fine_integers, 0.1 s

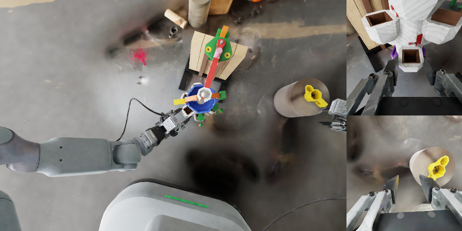R 435 -369 282, 4 12 -99, 100 -8 3, 40. L 358 70 160, 67 -54 -51, -64 -77 -1, 40. Camera 289 69 967, 5 7 -100, 23 -97 -5
43486,-36936,28221,-22576,-20864,-1644,4008,35789,6969,15968,23282,-8501,13351,3997

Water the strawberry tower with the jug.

45791,-39724,27343,-24057,-18973,-1805,4124,35785,6968,15967,23272,-8512,13357,0
